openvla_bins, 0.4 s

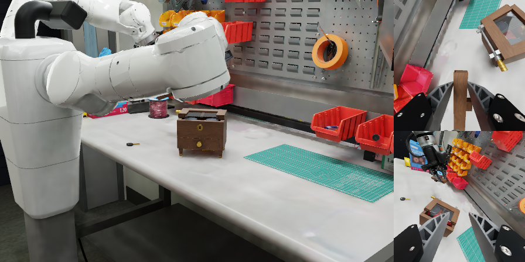R 45 -165 1266, 12 16 98, 90 -43 -4, 40. L -62 -163 1549, 54 77 35, -42 60 -68, 27. Camera 471, 0 -96 -28

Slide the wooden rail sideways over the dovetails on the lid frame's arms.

102 105 157 153 131 102 122 139 97 101 106 107 104 0
